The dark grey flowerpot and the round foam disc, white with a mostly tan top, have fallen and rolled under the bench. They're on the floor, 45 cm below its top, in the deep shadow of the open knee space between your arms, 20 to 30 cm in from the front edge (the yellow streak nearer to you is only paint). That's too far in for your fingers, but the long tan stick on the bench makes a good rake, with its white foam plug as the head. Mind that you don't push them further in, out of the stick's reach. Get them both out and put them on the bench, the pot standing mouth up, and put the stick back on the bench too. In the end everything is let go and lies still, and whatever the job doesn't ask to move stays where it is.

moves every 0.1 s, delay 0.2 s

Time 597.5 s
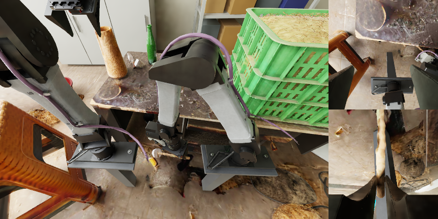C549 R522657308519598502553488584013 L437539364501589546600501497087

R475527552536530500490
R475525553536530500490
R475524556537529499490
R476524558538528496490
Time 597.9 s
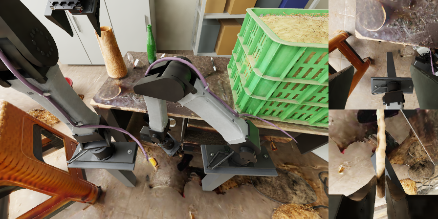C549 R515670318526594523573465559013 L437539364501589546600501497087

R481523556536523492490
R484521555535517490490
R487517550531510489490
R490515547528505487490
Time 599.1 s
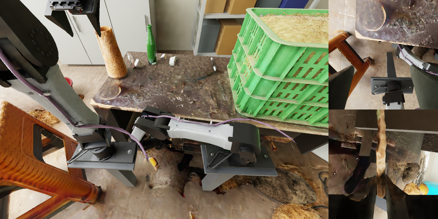C549 R508691344568550554554417509013 L437539364501589546600501497087

R499516521505500504490
R498518518505500506490
R497510515504499504490
R498503513503498501490
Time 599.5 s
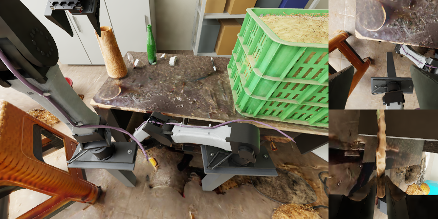C549 R509697348568549554556417505013 L437539364501589546600501497087

R499498512503498500490
R498497513504498500490
R499495512503498499490
R500495512503498499490
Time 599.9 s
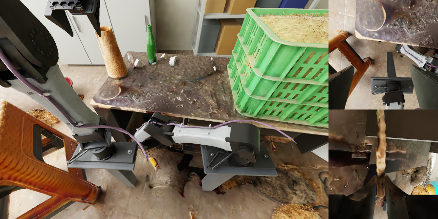C549 R508700348567551554558419505013 L437539364501589546600501497087

R499495511503498499490
R498495509503498499490
R497496507503498500490
R497497504
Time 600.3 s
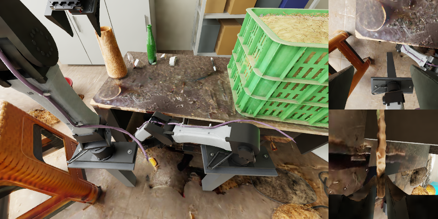C549 R509700350567551555558418505013 L437539364501589546600501497087

R499498501
hold
hold
R498499500
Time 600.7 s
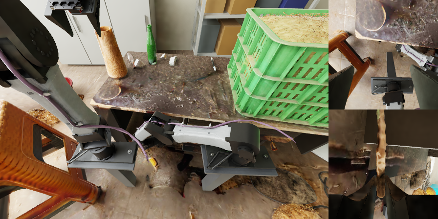C549 R508699351566549557557418504013 L437539364501589546600501497087

R497498501
R496497501
R495496502
R493496503
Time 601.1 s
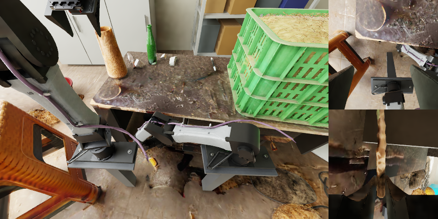C549 R510700350567549557556418504013 L437539364501589546600501497087

R493496503
R495497502
R497499501
hold
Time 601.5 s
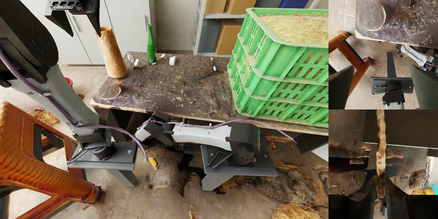C549 R508699351566549557557418504013 L437539364501589546600501497087

R501502499
R501502499
R500509498500502503490
R499517496501502507490
R499525494502504512490
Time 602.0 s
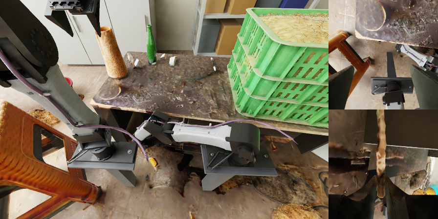C549 R508698351566549557558419504013 L437539364501589546600501497087

R504527490501504512490
R503523490500505512490
R498517493500505512490
R495513495501505512490
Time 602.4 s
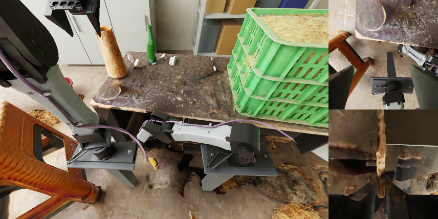C549 R507707350560556557569427500013 L437539364501589546600501497087

R495511496501504512490
R497508495500504512490
R499505493499504511490
R499502493499504510490
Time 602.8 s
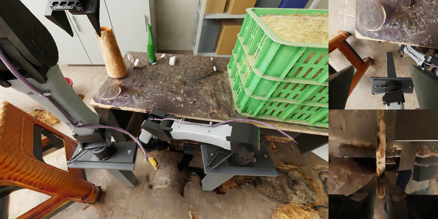C549 R505712349553563557579438496013 L437539364501589546600501497087

R498501494499504509490
R497500494499504509490
R497499494499504509490
R497498492498504509490
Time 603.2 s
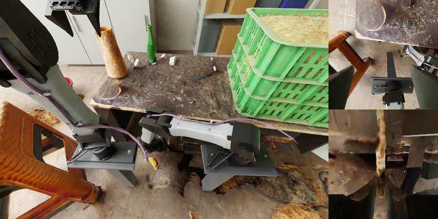C549 R504714347547569556585447494013 L437539364501589546600501497087

R497498491497504509490
R497498490497504509490
R496497489497504510490
R496497488497504510490
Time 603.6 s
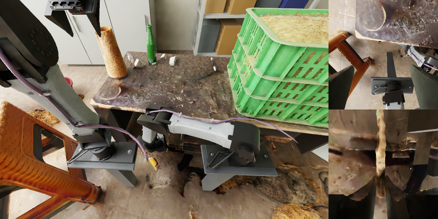C549 R503713346542573555589456491013 L437539364501589546600501497087

R496496487497504510490
R496496486496503509490
R497496486496503509490
R498496485496502509490
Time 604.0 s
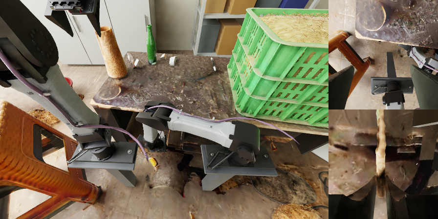C549 R501711344535577553593466488013 L437539364501589546600501497087

R499496483496502509490
R499495481496501509490
R499494480496501509490
R499494477495500509490
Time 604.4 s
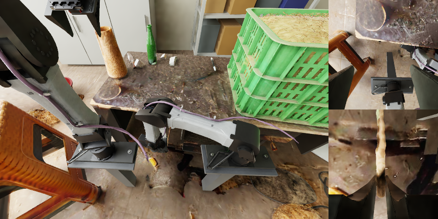C549 R501710342529581551596475485013 L437539364501589546600501497087

R499493475495500510490
R500492470494500510490
R501491465494499509490
R501488459492499509490
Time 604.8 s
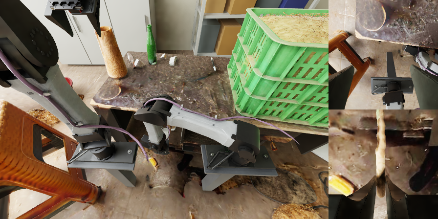C549 R500707337520584550598485485013 L437539364501589546600501497087

R502485455491499508490
R501483452489499508490
R499483450489500508490
R497487448490501507490
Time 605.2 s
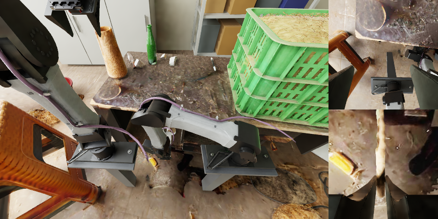C549 R501703326512588546599493488013 L437539364501589546600501497087

R497491445492502507490
R497497444494503506490
R499500444495503506490
R500503446497504504490
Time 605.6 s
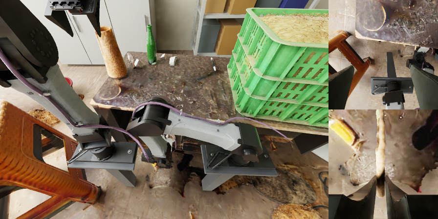C549 R499698311505592540600499490013 L437539364501589546600501497087

R504505447498504502490
R503508450499505499490
R498511454501505498490
R496510463500505497490
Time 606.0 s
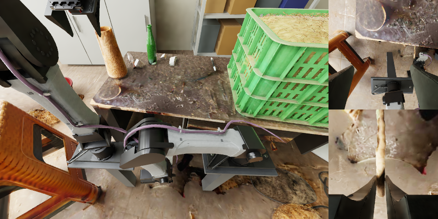C549 R499698294501592539600502492013 L437539364501589546600501497087

R501509472499505496490
R511507482498504493490
R514505486497503491490
R515504487497501492490
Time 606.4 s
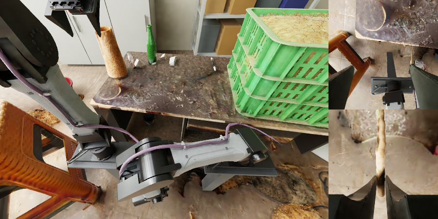C549 R493698281503592539600501490013 L437539364501589546600501497087

R512503488497500494490
R511499493499500494490
R509494498500500494490
R508485504502499496490
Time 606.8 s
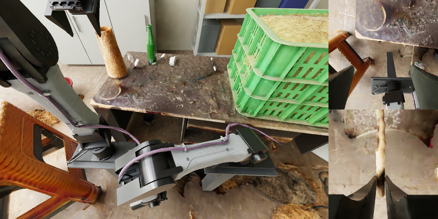C549 R494697278509592538599495489013 L437539364501589546600501497087

R505477509503499498490
R508473527504497501490
R517474545505495502490
R523481567505497501490
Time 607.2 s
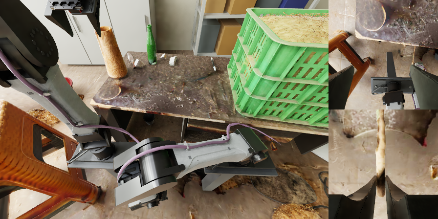C549 R494693279510592538599494489013 L437539364501589546600501497087

R525485577505497499490
R518492581505498497490
R511496579505497496490
R502503575506497494490
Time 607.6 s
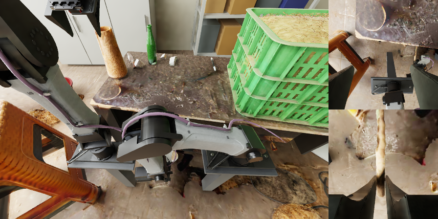C549 R497687299505591540599502484013 L437539364501589546600501497087

R497508573506497492490
R485514570508494490490
R484520566509492485490
R488523552509488479490
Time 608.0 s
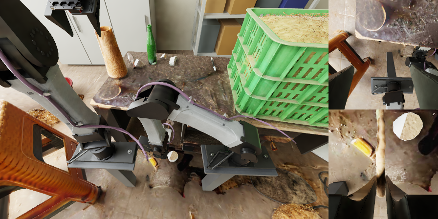C549 R492686326506589545598505479013 L437539364501589546600501497087

R485522543510486477490
R479517535509483477490
R477514530508482477490
R481511522506482479490
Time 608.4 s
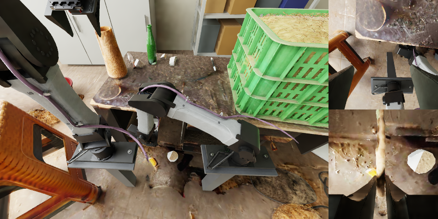C549 R481690345514583554599492487013 L437539364501589546600501497087

R485511516504482481490
R493512507502485483490
R498514501501487485490
R506515497500491488490
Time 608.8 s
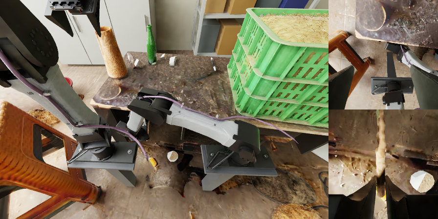C549 R469689355517577562597477501013 L437539364501589546600501497087

R511515495500494491490
R514515494499497493490
R514516493499498493490
R514516493500498494490
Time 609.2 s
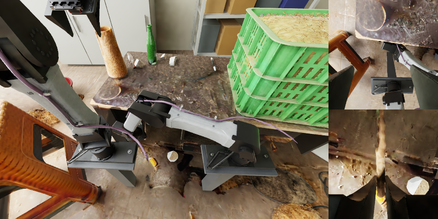C549 R467689356517575563595471508013 L437539364501589546600501497087

R513516493500498495490
R513514493499498495490
R508509495499499497490
R503504498
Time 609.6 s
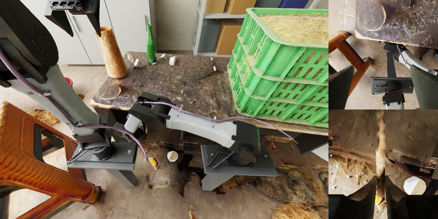C549 R469691355519575563594467510013 L437539364501589546600501497087

R500500499
hold
hold
hold
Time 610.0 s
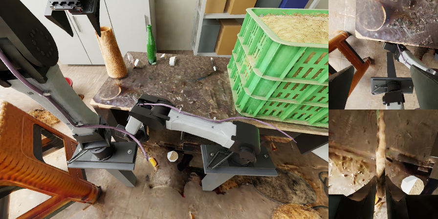C549 R470693354520575563593466511013 L437539364501589546600501497087

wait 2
R500505501500501503490
R500510501500501507490
R502514500499501509490
R510517497497501507490
R509515496496501507490
R506512498496501507490
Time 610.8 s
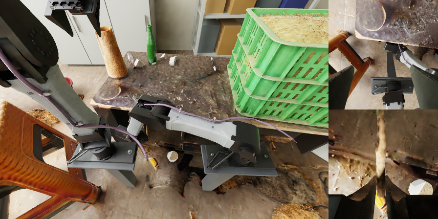C549 R469695354514575565596473510013 L437539364501589546600501497087

R507511498495501506490
R506509499496501507490
R506508498496501506490
R506507498496501506490
